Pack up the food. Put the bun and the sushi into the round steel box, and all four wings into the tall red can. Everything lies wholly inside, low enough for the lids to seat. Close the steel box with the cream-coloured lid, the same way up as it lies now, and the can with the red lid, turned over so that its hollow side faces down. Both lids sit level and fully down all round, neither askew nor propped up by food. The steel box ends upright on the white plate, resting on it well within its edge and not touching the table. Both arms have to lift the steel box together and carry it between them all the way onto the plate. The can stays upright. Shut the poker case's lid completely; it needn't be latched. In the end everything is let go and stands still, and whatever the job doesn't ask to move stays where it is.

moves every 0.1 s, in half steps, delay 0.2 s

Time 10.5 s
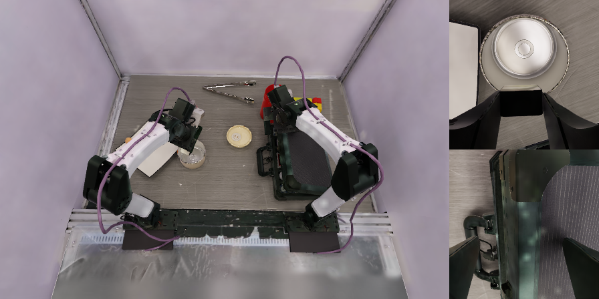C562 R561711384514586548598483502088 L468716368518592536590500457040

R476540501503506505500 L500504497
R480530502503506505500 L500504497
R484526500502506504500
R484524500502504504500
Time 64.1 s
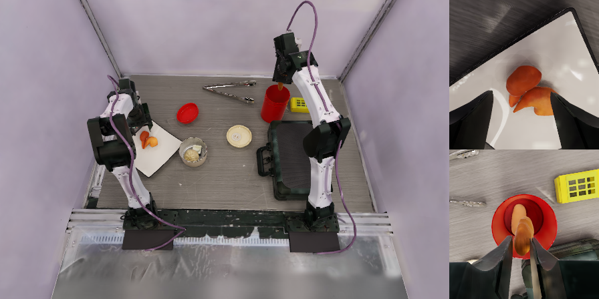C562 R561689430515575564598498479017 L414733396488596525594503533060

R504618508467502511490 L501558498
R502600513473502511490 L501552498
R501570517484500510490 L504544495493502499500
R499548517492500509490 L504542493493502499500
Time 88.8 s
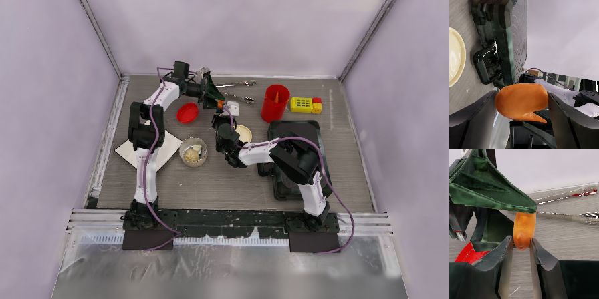C562 R500700406497494600598519504017 L502700411597525499525403500052

L500502500500500500515
hold
hold
hold
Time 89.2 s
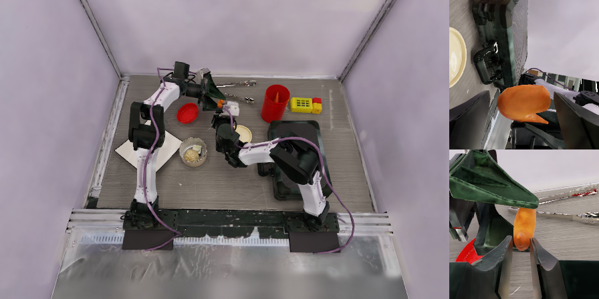C562 R500700406497494600598519504017 L503701411597525499525403501067

hold
R504494480 L478492510
R507486461 L455488522
R528478461491498498490 L431498504507504519500
R548466462483496496490 L410516479510504537500
R587452500468494491490 L404540440512506557500
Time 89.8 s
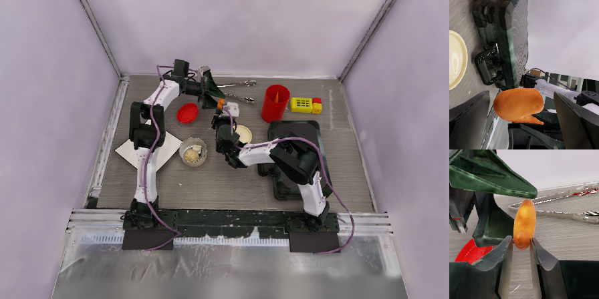C562 R500702404496495600598518505017 L501699414597525499525403497067

R613458533455490488490 L412556412513510571500
R636488560441486479490 L415554399517512579500
R638518566430482472490 L413536395525514582500
R620528557422476471490 L411524401530514583500
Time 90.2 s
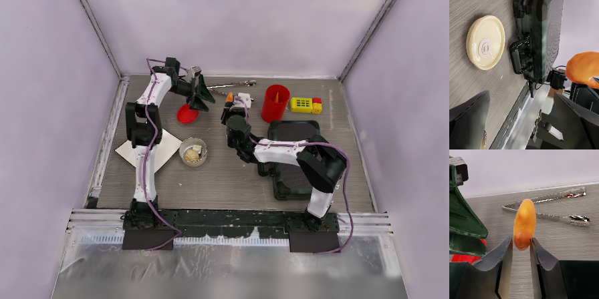C562 R512691405494505600598517505017 L489707410588547500547412491067

R609526545418472473490 L409528410532514582500
R612524535418470476490 L412538415531514584463
R615524532418470476490 L414548416530514585463
R616544530417470472490 L413548424533514585473
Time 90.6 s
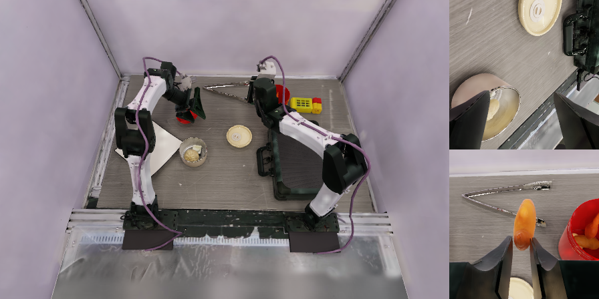C562 R535686421491533594599510506017 L477711397565576504575437479062

R611560523411470469490 L408542433536512585500
R588562504421472473490 L412534446534510578500
R570554486430474477490 L418526457533508570500
R539550457446480483490 L440516478524504549500
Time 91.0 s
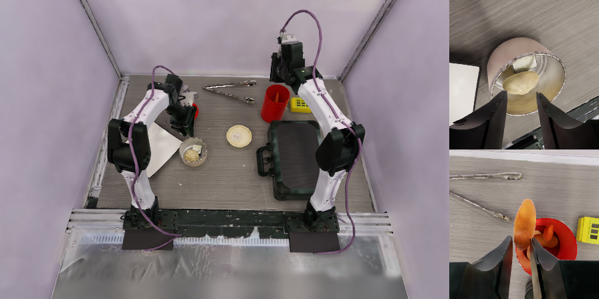C562 R555682435489559580599504511017 L467719383533594510590472467030

R514540449462484489490 L458508491517502533500
R503534447472488492490 L472498502510500519500
R501522462481492494490 L480498499508500512500
R501514474488496495490 L486498491504502508500
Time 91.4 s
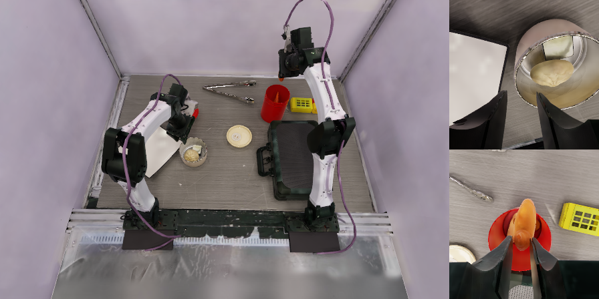C562 R562686435488575565598501518017 L460722379513597519593495462030

R501508480493498496490 L488498490502502507500
R500504487 L491496489
R499502492 L495494493
R499500492 L498496493
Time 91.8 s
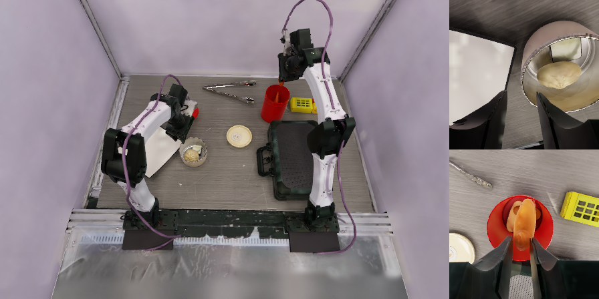C562 R562688432487578561598500520017 L459723380510597521593499462030

R500496494 L500500494
R500492497 L501502493
R498484499 L500502494
R500484500 L500502494
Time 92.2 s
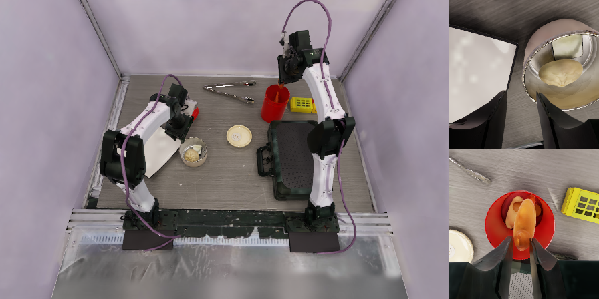C562 R562690431488580559598500520017 L459722379509597522592500461030

R500484500 L500502497
R500486500
R500492503
hold
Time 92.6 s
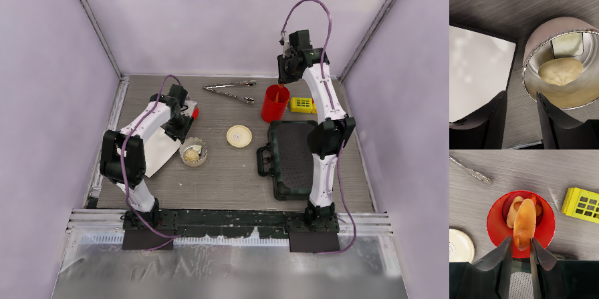C562 R562689431488579559598500520017 L458722379509597521592500461030

R499502504
R499502504
R497528497490500499490
R496554492480500496490
R495588488468500494490
R492618485460500492490
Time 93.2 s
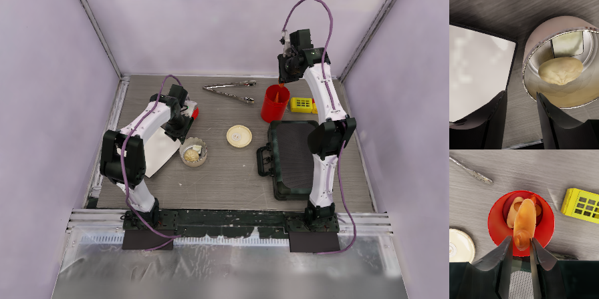C562 R562688431487579560598500520017 L458722379509597521592500461030

R493638496464500493490
R495640503471502494490
R497614510481502497490
R496592523490502499490
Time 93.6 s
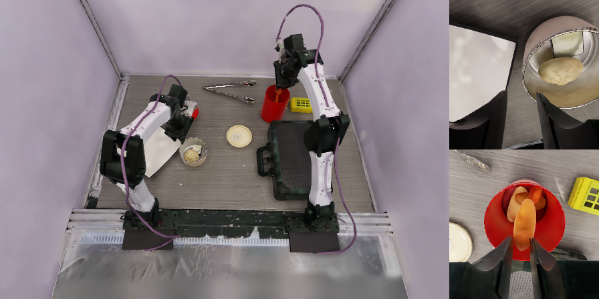C562 R561699429489586549598500521017 L458722379509597521592500461030

R494576532
R493576530
R496572520493502499490
R498562514493502499490
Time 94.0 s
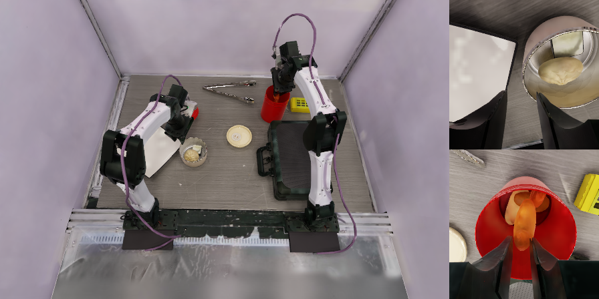C562 R560708431490588547598500521017 L458722379509597521592500461030

R499552507493502499490
R500546506493502499490
R500544506493502499490
R500540506493502499490
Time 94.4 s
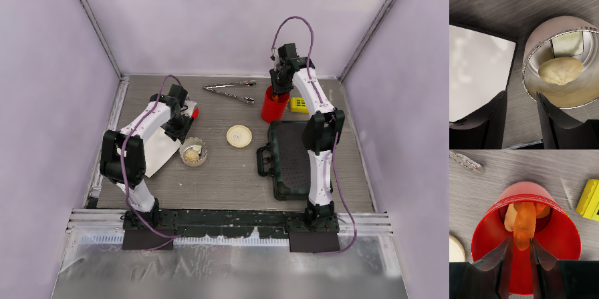C562 R560711432490588547598500521017 L458722379509597521592500461030

R499538504493502499490
R500530503
R502514501
hold
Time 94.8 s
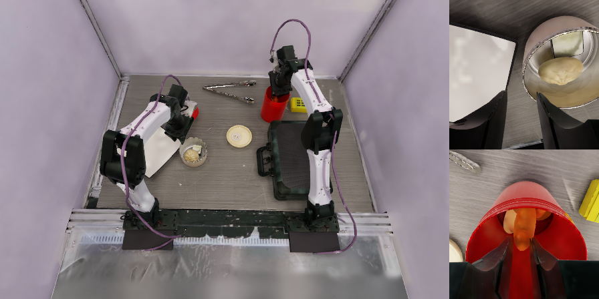C562 R560715433490589544598500521017 L458722379509597521592500461030

R501492498
R501492498
R501492498
R501492498
R501492498
R501492498
R501494498
R501494498
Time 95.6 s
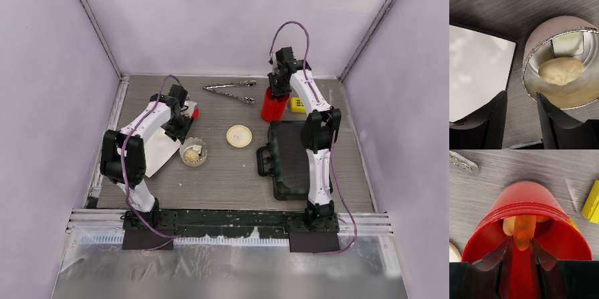C562 R560717433490590543598501521017 L458722379509597521592500461030

R501494498
R501494498502500501514
R501494498502500501509
R500492500502500501508
R502488501
R500486503
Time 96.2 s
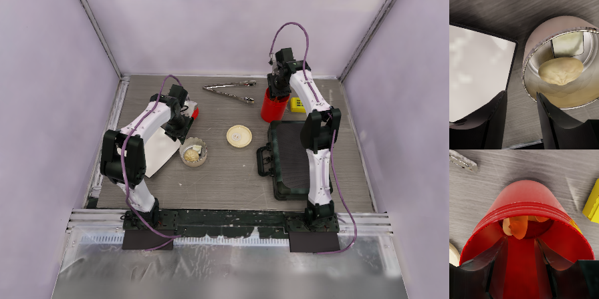C562 R560718432490590542598501521027 L458722379509597521592500461030

R500486503
R500486503
R501464496506500500500
R503440490508500499500
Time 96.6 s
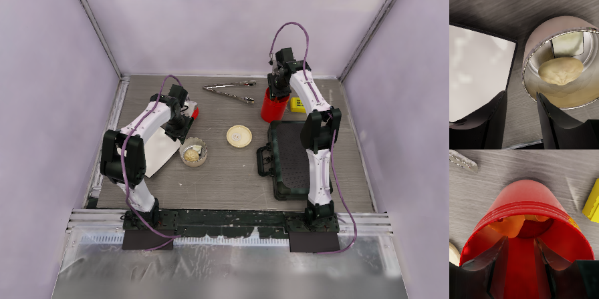C562 R560718432490590543598501521026 L458722379509597521592500461030

R504404480512500502500
R506376471516500503500
R484380447516492506500
R463398429516484506500
